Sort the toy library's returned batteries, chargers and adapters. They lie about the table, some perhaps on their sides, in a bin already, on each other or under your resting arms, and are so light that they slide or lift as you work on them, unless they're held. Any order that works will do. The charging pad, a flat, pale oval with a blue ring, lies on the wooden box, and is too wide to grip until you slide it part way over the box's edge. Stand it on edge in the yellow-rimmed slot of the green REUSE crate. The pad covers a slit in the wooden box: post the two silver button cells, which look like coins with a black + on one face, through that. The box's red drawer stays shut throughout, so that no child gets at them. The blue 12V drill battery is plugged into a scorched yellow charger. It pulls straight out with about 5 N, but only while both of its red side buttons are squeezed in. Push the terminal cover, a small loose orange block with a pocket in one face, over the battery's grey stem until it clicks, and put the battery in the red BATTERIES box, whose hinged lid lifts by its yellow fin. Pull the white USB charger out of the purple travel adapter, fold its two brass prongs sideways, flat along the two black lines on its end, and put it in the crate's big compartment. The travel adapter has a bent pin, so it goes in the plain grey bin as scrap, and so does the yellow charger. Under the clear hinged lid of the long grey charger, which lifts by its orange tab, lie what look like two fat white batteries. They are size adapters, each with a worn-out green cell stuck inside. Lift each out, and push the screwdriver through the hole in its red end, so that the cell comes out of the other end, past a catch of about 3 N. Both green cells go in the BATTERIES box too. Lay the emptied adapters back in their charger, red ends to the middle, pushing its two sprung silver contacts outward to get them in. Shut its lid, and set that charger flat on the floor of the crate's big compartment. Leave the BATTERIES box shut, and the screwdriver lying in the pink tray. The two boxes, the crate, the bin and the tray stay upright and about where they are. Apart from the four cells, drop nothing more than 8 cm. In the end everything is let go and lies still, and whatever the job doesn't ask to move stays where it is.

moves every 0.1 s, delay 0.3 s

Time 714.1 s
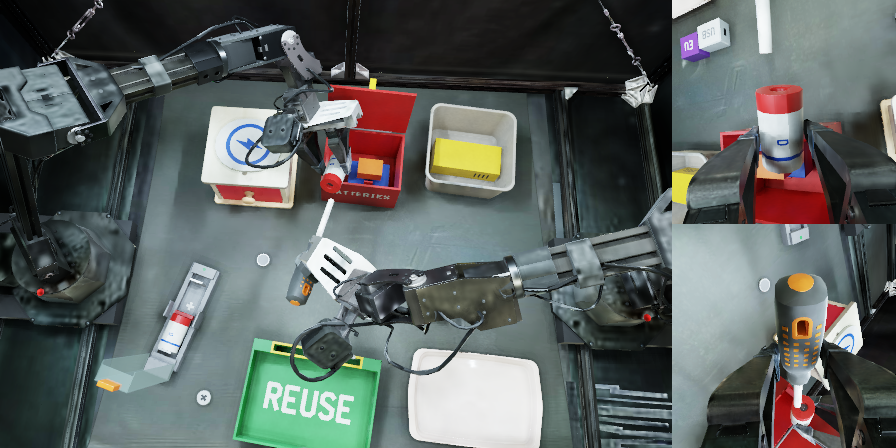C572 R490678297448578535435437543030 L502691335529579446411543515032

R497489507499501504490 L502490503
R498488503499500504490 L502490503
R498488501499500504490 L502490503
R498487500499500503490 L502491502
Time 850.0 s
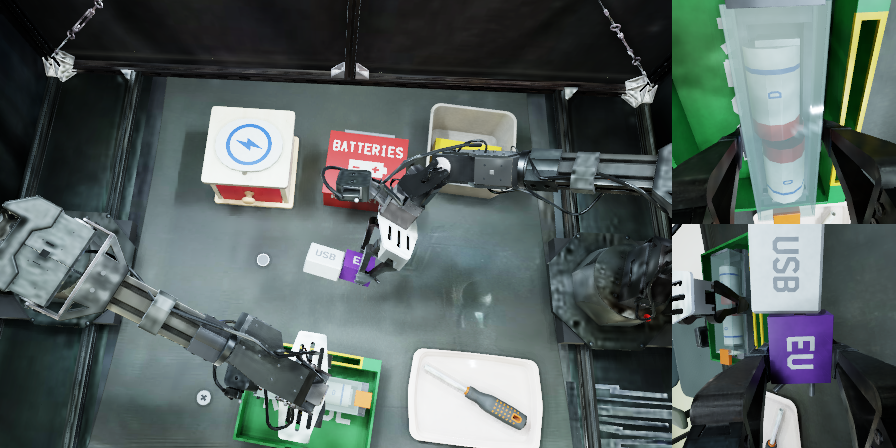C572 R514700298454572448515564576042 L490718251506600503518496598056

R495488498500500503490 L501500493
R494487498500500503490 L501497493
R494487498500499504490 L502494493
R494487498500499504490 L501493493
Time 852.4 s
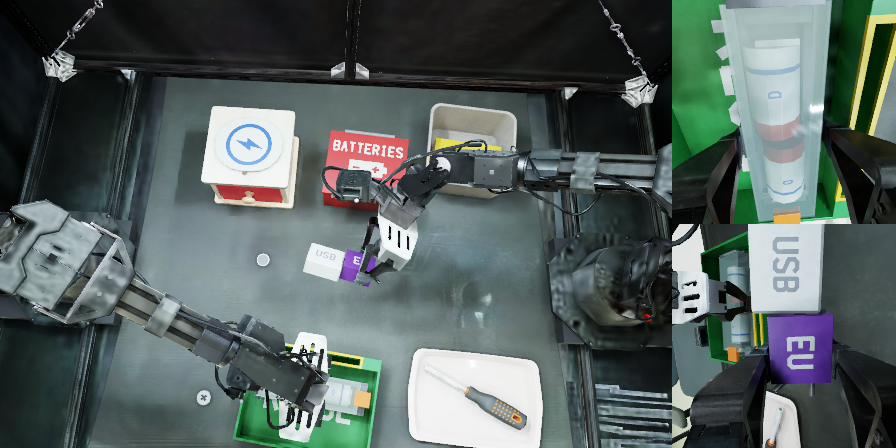C572 R514700298454572448514564576042 L489722251506600503518496598056

R496488498500499503490 L502491493
R495488497500499503490 L502491493
R495487498500499504490 L502491494
R495488497500499503490 L502492495
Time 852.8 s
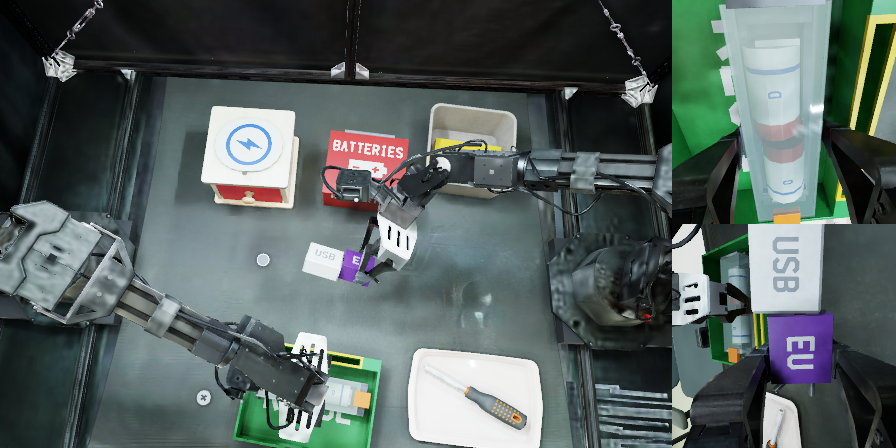C572 R513700298454572448514564576042 L489722251506600503519496598056

R495488498500499503490 L502492497
R495488497500499503490 L503492499
R495487497499499503490 L504492500
R495487498500500504490 L504492500
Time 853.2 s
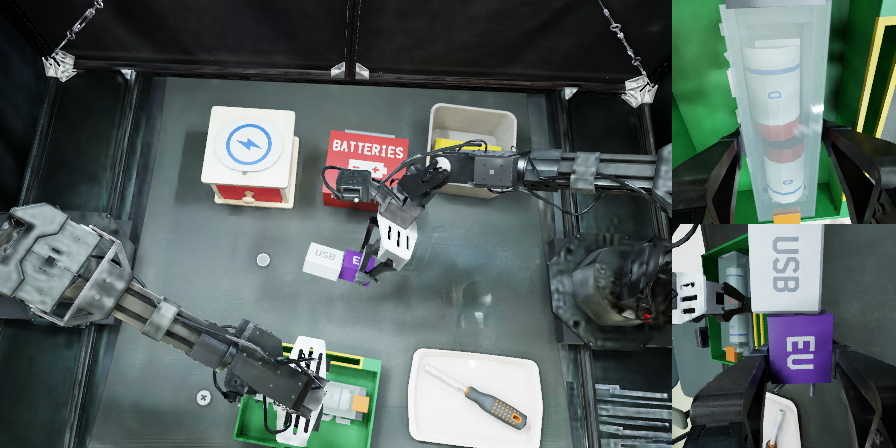C572 R513700298454572448514564576042 L489722250506600503520496598056

R494487498500499504490 L504492500
R494488498500499503490 L504492500
R495488497500499503490 L504492499
R495488498500499503490 L504492500
R495487497500499503490 L504492500499499498514
R495487497500499503490 L504492500499499498510
R494487498500500504490 L504493500499500498506
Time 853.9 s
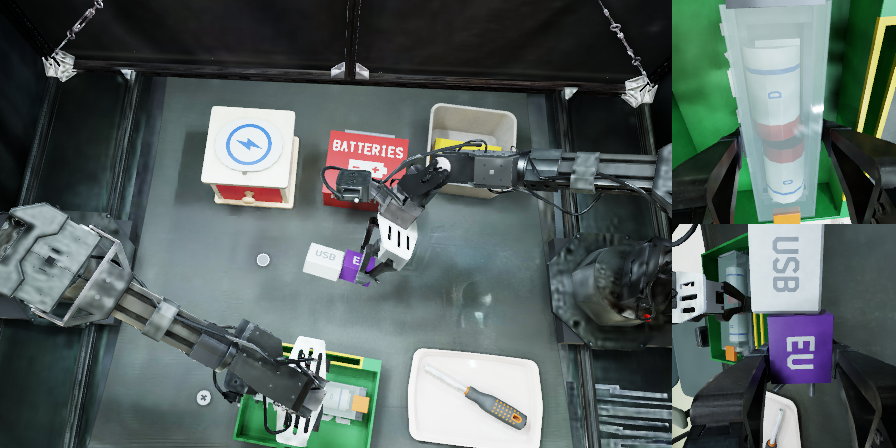C572 R513700298454572448514564576042 L489722250506600503520496598056

R494487498500500504490 L503496500
R494487498500499504490 L502497501
R495487498500499504490 L502497501
R495487498500499503490 L501498501
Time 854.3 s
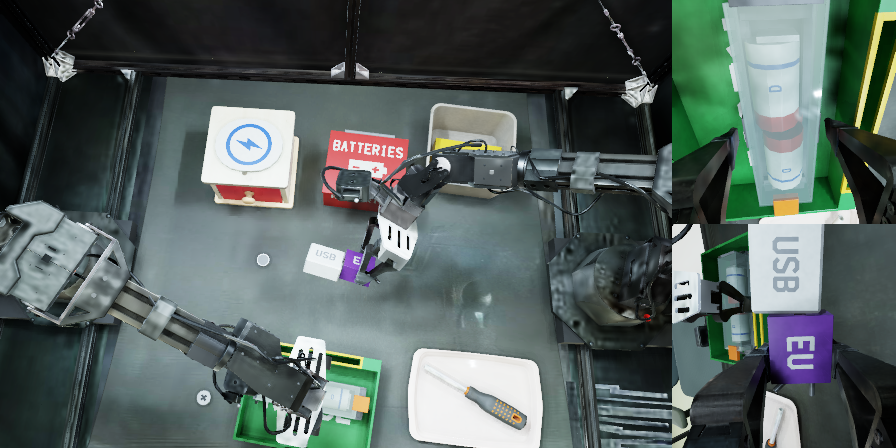C572 R514700298454572448514564576042 L489721249508600502519496598066

R495487497499499503490 L502498501
R495487497500499504490 L502498501
R494487498500499504490 L502498501
R494487498500499504490 L502484501
R494487498500499504490 L501471502
R494487498500499504490 L501461507504500500500
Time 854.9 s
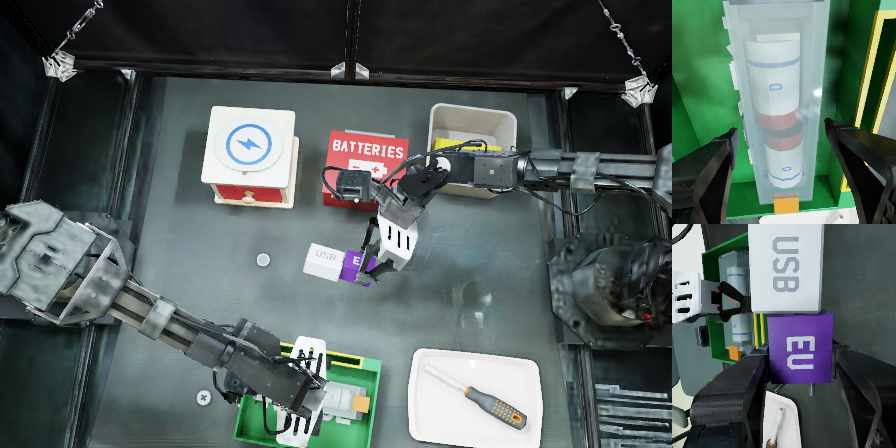C572 R513700298454572448514564576042 L489720249508600502519496598066

R495488498500499503490 L501459511507500501500
R495488498500500503490 L500468509507500500500
R495488498500499503490 L500471515512501500500
R495488498500500503490 L500470522517502500500
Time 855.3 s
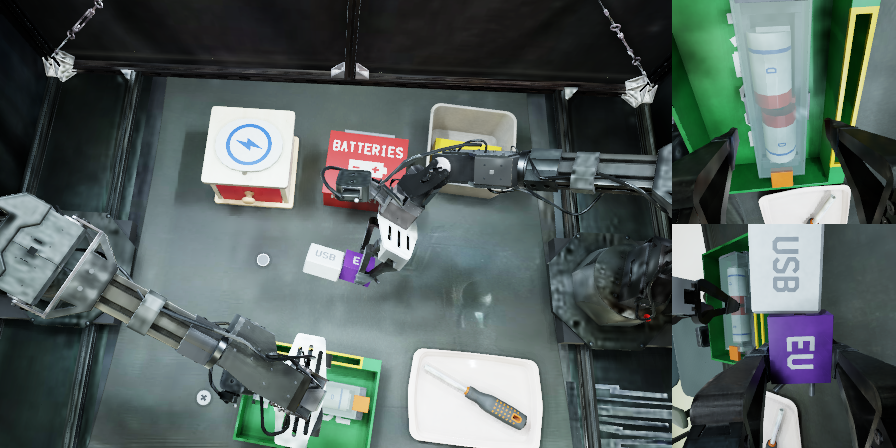C572 R513700298454572448514564576042 L490711250508600504519494598066

R495488498500500503490 L500477517513502500500
R495487498500499504490 L501480519514502500500
R495487498500499504490 L501479524518502500500
R495488498500499503490 L501476528522502500500
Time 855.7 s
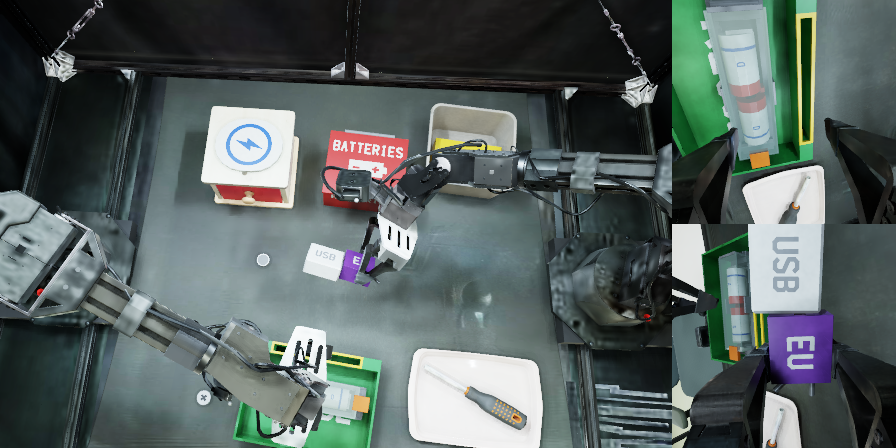C572 R513700298454572448514564576042 L489702255508598517521482596066

R495487498500499503490 L500477529523503500500
R495488497500499503490 L500478529523503501500
R494487498500500504490 L501478530523503501500
R494487497499500503490 L501478530524503502500
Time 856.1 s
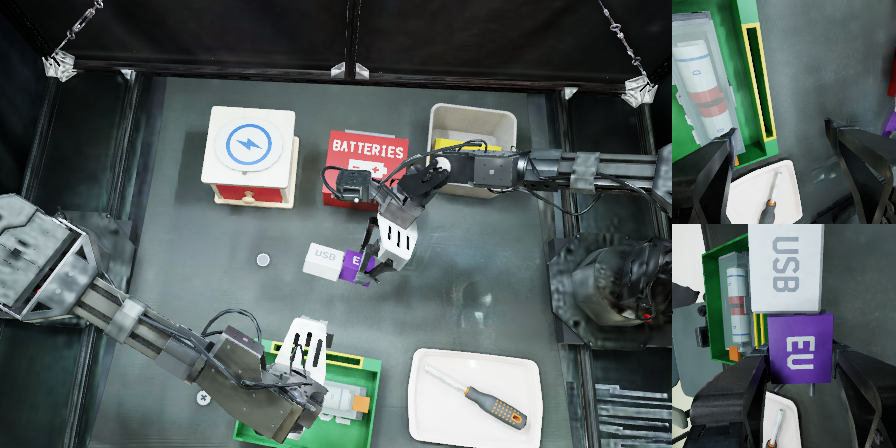C572 R513700298454572448514564576042 L489694263510592538523461589066

R494488497499499503490 L501480530524503502500
R495488497500499503490 L501484529523503502500
R495488498500499503490 L502487527520503502500
R494487498500499504490 L501492524517503503500
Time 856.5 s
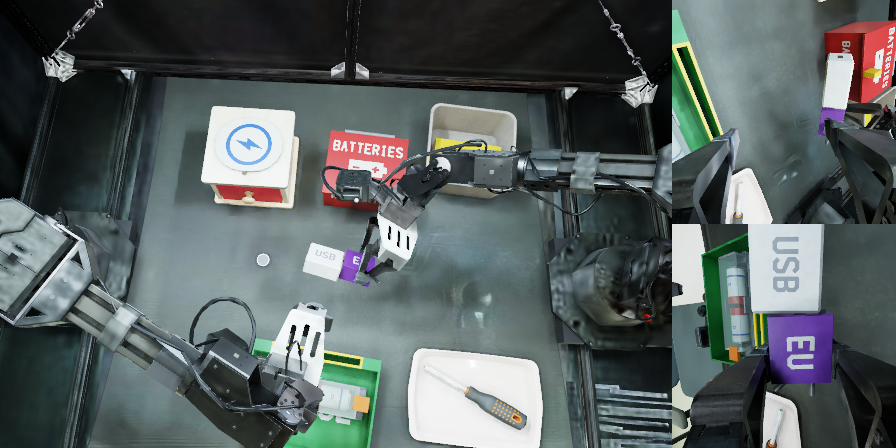C572 R513700298454572448514564576042 L489685273512579560525439575066

R494487498500499504490 L500501521513502504500
R494487498500499504490 L500507519509501504500
R495488498500499503490 L500509517506501503500
R495488498500499504490 L500510516505501503500
